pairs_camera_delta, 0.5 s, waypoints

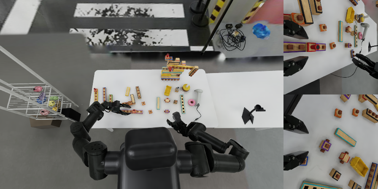R 262 224 1285, -21 -17 96, 91 -40 13, 48. L -110 149 1310, 81 24 53, -4 93 -37, 48. Camera 1337, -1 -37 -93

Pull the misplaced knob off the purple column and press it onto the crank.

R: position x=-171 y=-57 z=-17 rotation rx=-2.6 ry=-10.3 rz=-33.1 grip=+1 | L: position x=+0 y=+0 z=+0 rotation rx=+0.1 ry=-0.1 rz=+0.0 grip=+1
